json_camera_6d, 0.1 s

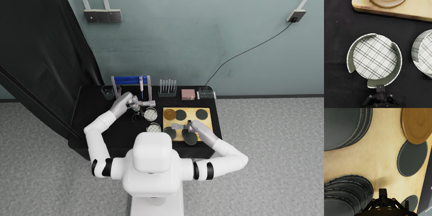R 211 138 1405, -3 2 100, 0 -100 2, 0. L -158 58 1438, 25 43 87, 18 86 -47, 0. Camera 1329, 2 -49 -87
{"right": {"position": [0.211, 0.138, 1.405], "rotation": [-1.000, -0.005, -0.029, 0.005, -1.000, 0.024], "gripper": 0.000}, "left": {"position": [-0.158, 0.058, 1.438], "rotation": [0.952, -0.275, -0.137, 0.181, 0.862, -0.474], "gripper": 0.000}}

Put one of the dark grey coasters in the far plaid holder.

{"right": {"position": [0.213, 0.142, 1.412], "rotation": [-1.000, -0.004, -0.031, 0.003, -1.000, 0.024], "gripper": 0.000}, "left": {"position": [-0.158, 0.058, 1.438], "rotation": [0.952, -0.275, -0.137, 0.181, 0.862, -0.474], "gripper": 0.000}}
